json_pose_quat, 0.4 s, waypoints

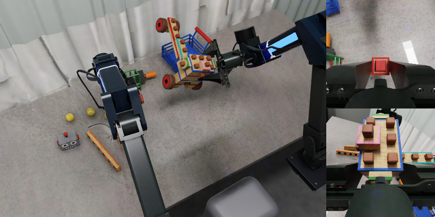R 418 -123 235, 36 90 -26, 91 -27 32, 63. L 493 71 123, -5 -52 -85, -96 25 -10, 30. Camera -169 354 1037, 51 -29 -81, -51 -86 -1
{"right": {"position": [0.418, -0.123, 0.235], "rotation": [0.250, -0.573, -0.551, -0.553], "gripper": 0.063}, "left": {"position": [0.493, 0.071, 0.123], "rotation": [0.184, 0.580, -0.767, 0.202], "gripper": 0.030}}

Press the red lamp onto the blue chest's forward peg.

{"right": {"position": [0.423, -0.119, 0.231], "rotation": [0.278, -0.592, -0.542, -0.528], "gripper": 0.022}, "left": {"position": [0.495, 0.092, 0.184], "rotation": [0.157, 0.551, -0.777, 0.261], "gripper": 0.000}}
